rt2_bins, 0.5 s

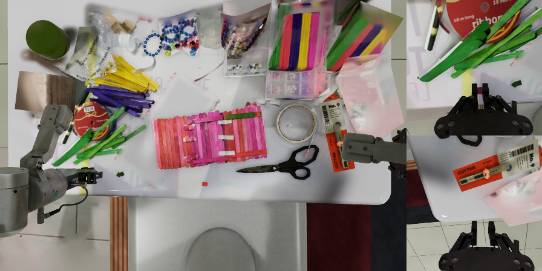R 267 -330 95, 0 0 -100, 99 -13 0, 17. L 224 279 30, 4 -4 -100, -4 -100 4, 7. Camera 304 -2 706, 0 4 -100, 0 -100 -4

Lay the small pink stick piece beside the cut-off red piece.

0 128 128 128 128 128 128 197 157 44 139 118 104 43 238
